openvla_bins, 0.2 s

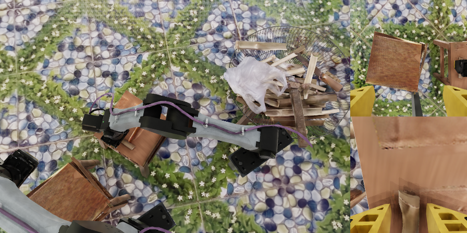R -230 83 1108, -12 28 95, 54 -79 30, 30. L -407 148 719, -23 10 97, 59 -78 22, 64. Camera 1348, 0 -28 -96

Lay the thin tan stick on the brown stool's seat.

124 126 124 128 125 129 134 128 128 128 128 128 128 175
